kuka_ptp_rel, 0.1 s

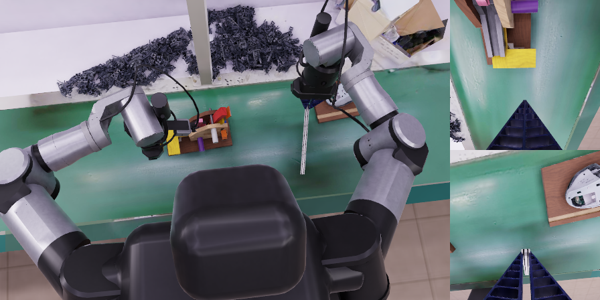R joints -57 -49 39 -66 -70 98 -60, 395 -299 122, -14 2 -99, -14 -99 0, 11. L joints -62 54 -61 -111 69 90 107, 326 167 136, -1 2 -100, -100 -6 1, 0. Camera 82 -11 1159, 20 -2 -98, -11 -99 0

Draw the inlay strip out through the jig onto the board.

R: PTP_REL {A1 -0.88, A2 0.28, A3 1.76, A4 -0.86, A5 0.93, A6 0.65, A7 -4.03}
R: GRIP(0.0)
